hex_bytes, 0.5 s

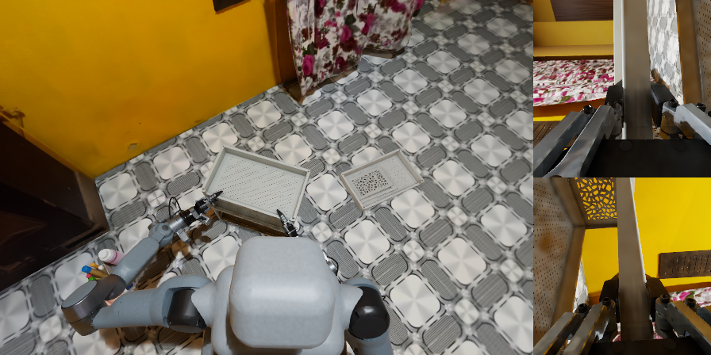R 33 1062 339, -52 0 85, 0 -100 0, 22. L -216 1062 427, 78 0 62, 0 100 0, 22. Camera 1444, -1 90 43, 100 2 0

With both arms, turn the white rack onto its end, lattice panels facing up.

71495A83E7577878A0FFF8245B88B476B7B88CEFFF
